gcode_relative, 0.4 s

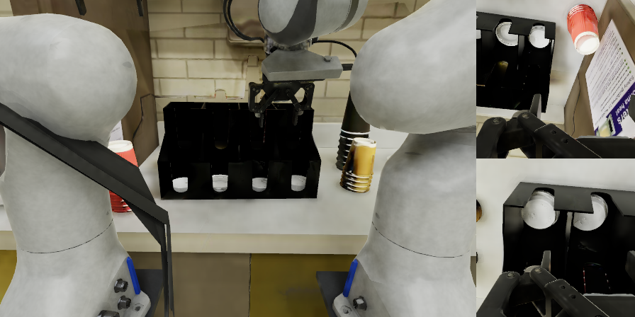R 341 -86 200, 30 0 -95, -11 99 -4, 77. L 207 217 414, 42 7 -91, -17 99 0, 88. Camera -314 3 354, 94 1 -35, 1 -100 1

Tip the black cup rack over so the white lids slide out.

T1 G91 G1 X-11.4 Y43.2 Z-41.1 A0.3 B-4.7 C-1.7 S76.8
T2 G91 G1 X0.0 Y0.0 Z0.0 A0.0 B0.0 C0.0 S87.4
